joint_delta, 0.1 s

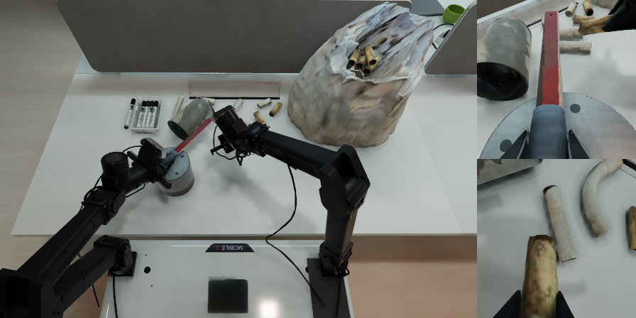R joints 46 105 80 -28 21 9, 376 -12 109, 61 14 -78, 43 -88 18, 23. L joints -10 49 20 3 25 16, 281 183 133, 72 -55 -41, -62 -78 -4, 26. Camera -158 -18 879, 51 -1 -86, 0 -100 1

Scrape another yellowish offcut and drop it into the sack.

R526567647357409333477 L497501497476508497474
